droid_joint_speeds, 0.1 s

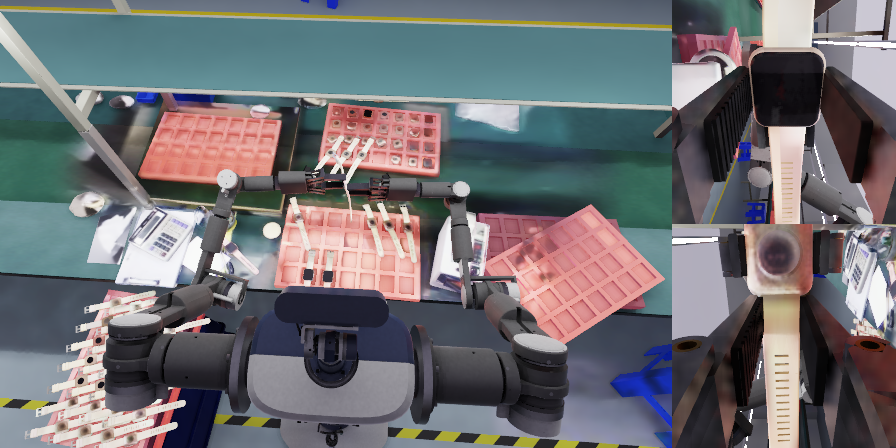R joints -57 84 85 -64 98 91 6, 547 -25 303, -5 100 0, 1 0 -100, 20. L joints -119 -95 103 -84 -84 72 -21, 576 6 304, 9 -100 0, -5 0 100, 36. Camera -102 -15 1280, 47 3 -88, 5 -100 0

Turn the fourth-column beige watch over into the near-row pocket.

[0.00, 0.00, 0.00, 0.00, 0.00, 0.00, 0.00, 0.76, 0.00, 0.00, 0.00, 0.00, 0.00, 0.00, 0.00, 0.60]
